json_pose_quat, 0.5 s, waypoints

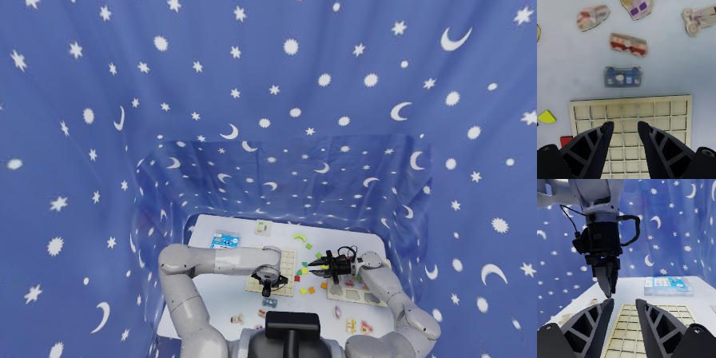R 357 -127 158, -13 99 -1, 99 13 -9, 26. L 300 49 109, 0 -1 -100, 14 99 -1, 26. Camera -58 62 1242, 64 2 -77, 5 -100 2
{"right": {"position": [0.357, -0.127, 0.158], "rotation": [0.550, -0.493, -0.511, -0.440], "gripper": 0.026}, "left": {"position": [0.300, 0.049, 0.109], "rotation": [0.002, 0.072, 0.997, -0.004], "gripper": 0.026}}

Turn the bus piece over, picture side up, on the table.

{"done": true}
